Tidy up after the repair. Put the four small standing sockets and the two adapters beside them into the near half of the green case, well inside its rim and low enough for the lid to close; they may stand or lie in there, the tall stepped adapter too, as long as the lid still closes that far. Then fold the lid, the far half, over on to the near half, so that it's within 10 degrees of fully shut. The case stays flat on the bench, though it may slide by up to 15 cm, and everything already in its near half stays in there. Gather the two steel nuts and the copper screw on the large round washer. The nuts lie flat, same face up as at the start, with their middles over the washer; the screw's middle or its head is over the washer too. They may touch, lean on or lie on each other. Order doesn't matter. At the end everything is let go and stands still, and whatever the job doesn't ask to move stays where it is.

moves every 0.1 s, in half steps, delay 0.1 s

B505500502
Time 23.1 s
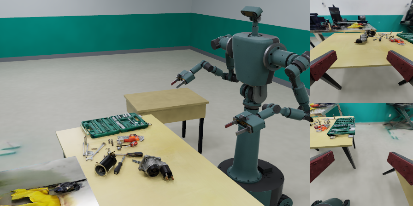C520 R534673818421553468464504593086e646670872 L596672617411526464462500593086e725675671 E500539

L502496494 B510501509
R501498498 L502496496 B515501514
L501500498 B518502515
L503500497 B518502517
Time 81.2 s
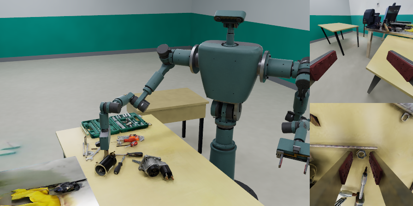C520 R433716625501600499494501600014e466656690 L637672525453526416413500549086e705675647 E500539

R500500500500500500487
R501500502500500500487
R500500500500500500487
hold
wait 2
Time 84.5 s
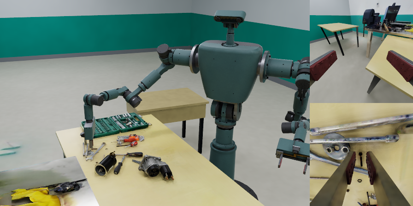C520 R409712646500600499492501600016e456651702 L637672525452526416413500549086e704675647 E500539

hold
hold
R504508500500494500500
R509518500500486500500
R506520499500490500500
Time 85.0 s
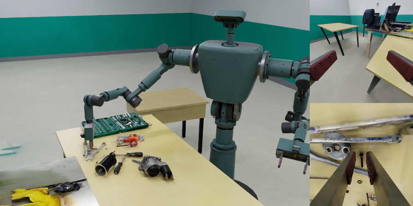C520 R410713646500600499487501599016e456651702 L637672525452526416413500549086e704675647 E500539

R502518499
R500510500502498499485
R501502502502500499485
R500498500500500500494
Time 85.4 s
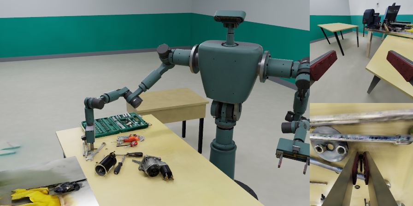C520 R410716646501600500485500599007e456652702 L637672525452526416413500549086e704675647 E500539

R500500500500500500494
R500500500500500500494
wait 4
R500482500
R500464500
R501466477500470500494
R500472452499440503494
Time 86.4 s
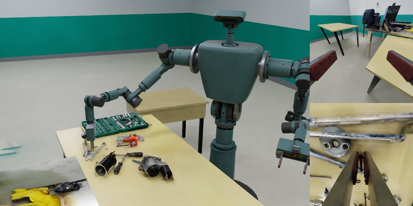C520 R410711645501600500475500597007e456650700 L637672524452526416413500549086e704675647 E500539

R502496451498456501494
R504518459500476500494
R502522478500488500494
R501520493
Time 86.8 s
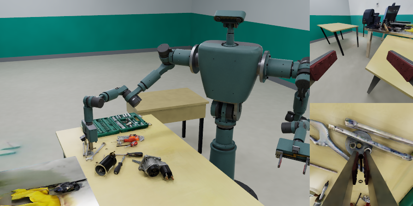C520 R411712637500600500453500588007e456647695 L637672524452526416413500549086e704675647 E500539

R500512500500500500514
R500502500500500500506
hold
hold
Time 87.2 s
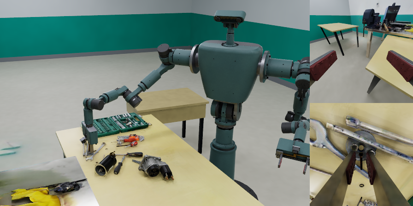C520 R411713636500600499453501588014e456647694 L637672524452526416413500549086e704675647 E500539

hold
hold
R500484500
R500466500
R495434516500526504500
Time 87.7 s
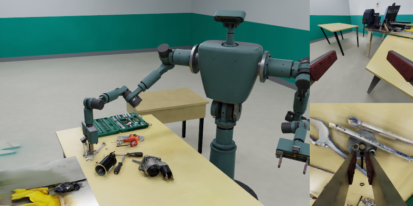C520 R411711636500600500452500588013e455647695 L637672524452526416413500549086e704675647 E500539

R489410534500554509500
R476440571502564512527
R465474605502566512527
R461494620503568510514
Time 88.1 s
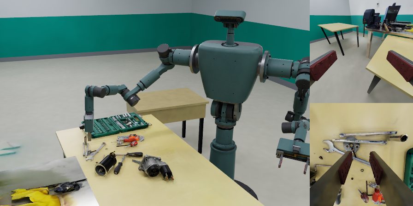C520 R406697649492600502497498600040e453648703 L637672525453526416413500549086e705675647 E500539

R460500621503570510500
R461500620502568512500
R461500620502568512500
R462502622502570512500
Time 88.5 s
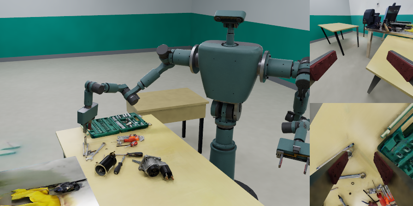C520 R398697675487599509549499587040e453651718 L637672525453526416413500549086e705675647 E500539

R461500620502568512500
R463506614503566510500e509508536
R466514608503564510500e509510529
R480530564501538506500
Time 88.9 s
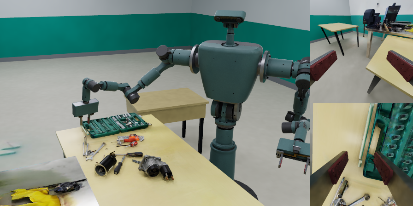C520 R390698699486597519586503551040e455653727 L637672525453526416413500549086e705675647 E500539

R495546524499514503500
R499536507
R499522503
R500510500
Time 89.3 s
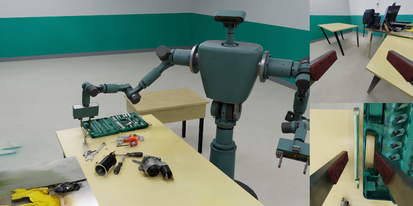C520 R389705703485597520589504545040e457655730 L637672525453526416413500549086e704675647 E500539

hold
hold
hold
R497512502
R495526503499500498500
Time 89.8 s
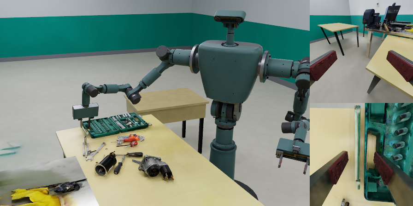C520 R388706703485597520589504545040e457655729 L637672525453526416413500549086e704675647 E500539

R498534501
R500538500499502498500
R500528500
R500518500
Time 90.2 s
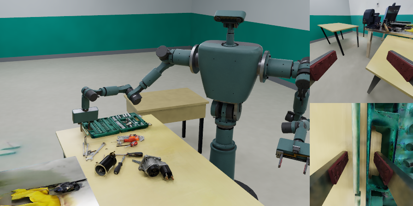C520 R388714704487597519590503544040e458656729 L637672525453526416413500549086e704675647 E500539

R500510500500500500480
R502502499500500500480
R500500500500500500492
R500500500500500500494
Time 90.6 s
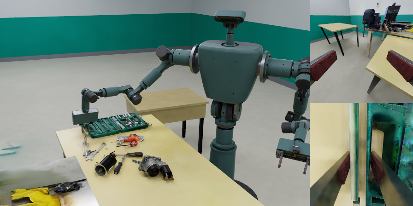C520 R388715704487597519589503545026e458656729 L637672525453526416413500549086e704675647 E500539

R500500500500500500494
R500500500500500500494
R500500500500500500504
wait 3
R500490500498500501500
R500478500497498502500
R501458502
R504440503499500503500
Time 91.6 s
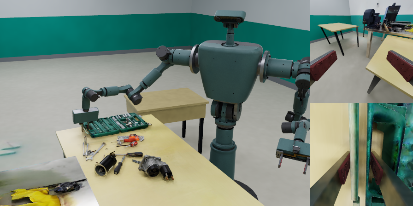C520 R389711704486597518589505545026e458656731 L637672525453526416413500549086e704675647 E500539

R510424506498500505500
R517414509497500504500
R527412515496500505500
R535412522497500506500
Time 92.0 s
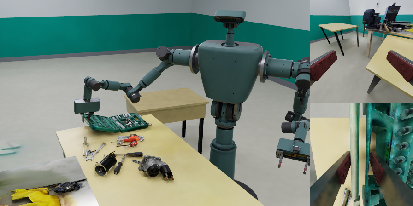C520 R392692705482597515589509545027e458655735 L637672525453526416413500549086e704675647 E500539

R541418525489500522500
R549424526482500538500
R557434532479502544500
R561440532478500547500e605546570
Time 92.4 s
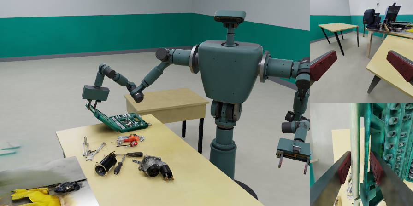C520 R402675710459591504583535542027e470659747 L637672525453526416413500549086e705675647 E500539

R569450537478500547500e634548568
R574456539476500548500
R580468540476500548500
R583478543475502546500
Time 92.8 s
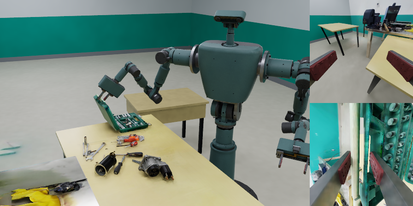C520 R417665718428569489563571532027e507665758 L637672525453526416413500549086e704675647 E500539

R587492550477502540500
R586498548479502537500
R589510549484504529500e759378427
R588518547488502520500
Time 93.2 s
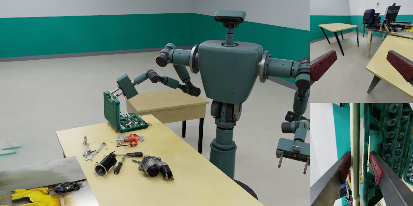C520 R435662727411541480538591519026e563652755 L637672525453526416413500549086e704675647 E500539

R583528543488502520500
R580534545489502522500
R570536539493502508514
R560542533502502495510
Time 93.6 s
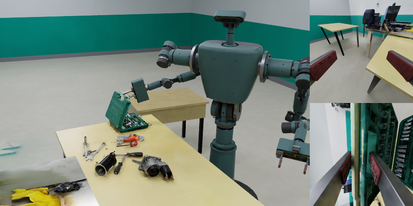C520 R449668735407528478526596513029e587626752 L637672525453526416413500549086e704675647 E500539

R552550528508500489506
R548554524507500487500
R539562522509500483500
R533568518512500480500
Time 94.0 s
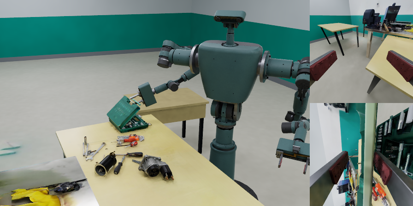C520 R462681741410539480536592517039e589615755 L637672525453526416413500549086e704675647 E500539

R528572514510500481500
R527576512507500484500
R522560511506500490500
R518542508503500494500
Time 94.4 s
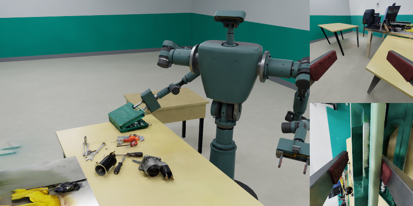C520 R468696744416551483547585522039e589616754 L637672525453526416413500549086e704675647 E500539

R519534510503500494500
R520530512505500493500
R522522511503500494500
R524514510
